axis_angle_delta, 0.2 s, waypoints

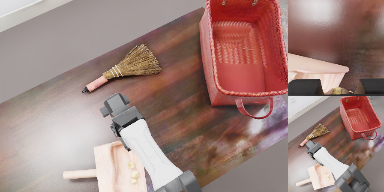R 291 -85 55, 8 -4 -100, -26 -97 2, 16. Camera 162 14 1005, 23 -24 -94, -72 -69 0

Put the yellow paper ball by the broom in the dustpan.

position: -1.3 2.8 -0.3; rotation: 0.15 -0.34 -0.93 3.7; gripper: 1.3
